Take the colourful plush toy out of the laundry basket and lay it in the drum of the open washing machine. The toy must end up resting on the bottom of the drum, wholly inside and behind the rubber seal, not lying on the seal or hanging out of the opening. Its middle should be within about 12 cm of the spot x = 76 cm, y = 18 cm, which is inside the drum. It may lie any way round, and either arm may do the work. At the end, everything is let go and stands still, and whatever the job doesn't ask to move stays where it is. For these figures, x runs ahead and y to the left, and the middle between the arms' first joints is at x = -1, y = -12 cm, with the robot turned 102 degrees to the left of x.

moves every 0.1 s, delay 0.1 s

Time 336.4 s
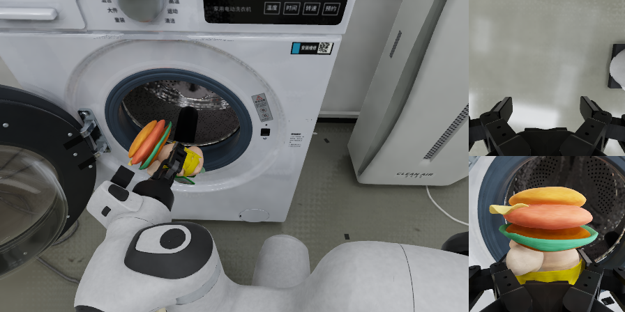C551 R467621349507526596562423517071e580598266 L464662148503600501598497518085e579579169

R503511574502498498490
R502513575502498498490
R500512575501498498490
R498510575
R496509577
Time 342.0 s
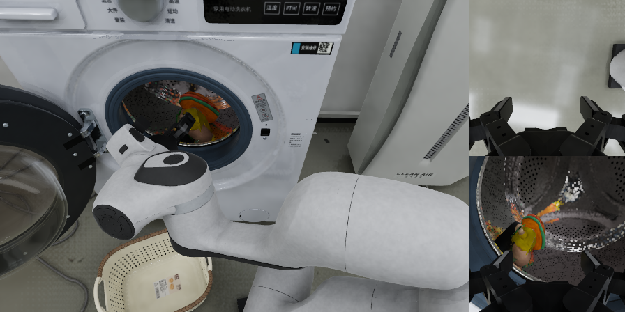C551 R466627378511535593572433517085e567585270 L464662148503600501598497518085e579579169

R511491443
R512492452
R513494469
R513496484503501500500
R514498494503502500500
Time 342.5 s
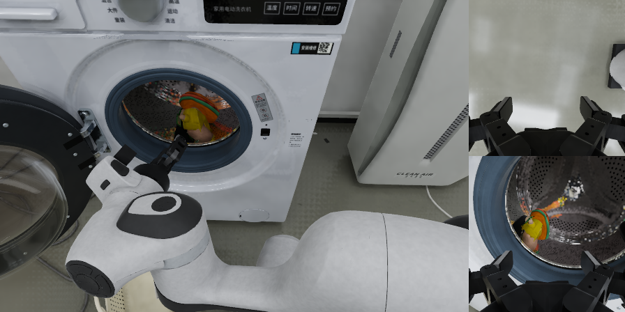C551 R465624357510536593570431520085e574592269 L464662148503600501598497518085e579579169

R515498497502502500500
R514498497502502500500
R514497497503502500500
R512497497
R509498497
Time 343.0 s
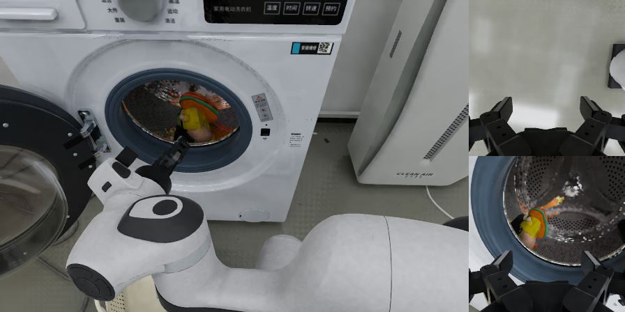C551 R467624356511535593569430518085e576593268 L464662148503600501598497518085e579579169

R505498498
R502499499
hold
hold
R498500501
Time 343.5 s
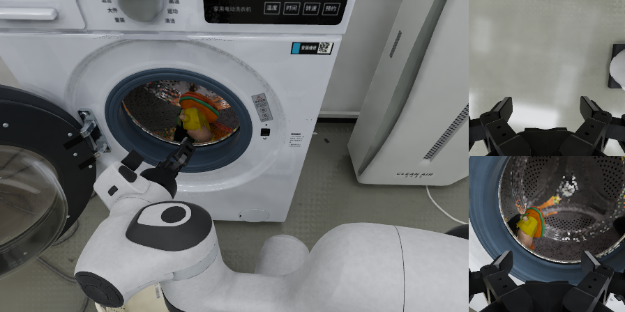C551 R469624355511534593570430517085e578595267 L464662148503600501598497518085e579579169

R498500501
R498500501
R498500501
R498500501
R498500501
R498500501
R498500501
R498500501
R498500501
R498500501
R498500501
R498499501
R498499501
R498498501
R499498501
